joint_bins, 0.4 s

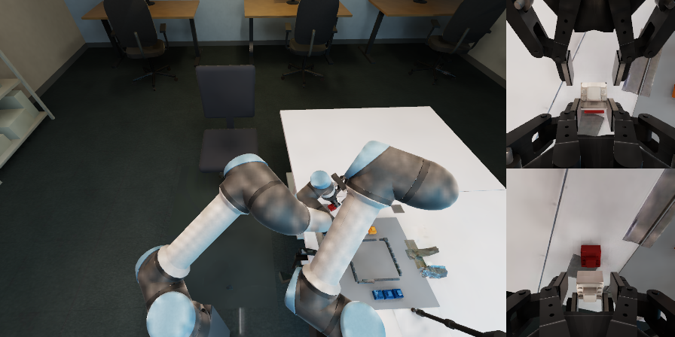R joints -211 -50 95 -115 -78 30, 578 -384 89, -17 36 -92, -90 -44 -1, 47. L joints -235 -36 86 -170 -94 8, 556 -342 87, 22 -45 -87, -90 -44 0, 29. Camera -82 32 1067, 64 2 -76, 4 -100 0

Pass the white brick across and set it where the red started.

128 128 128 128 128 128 129 128 128 128 128 128 128 0
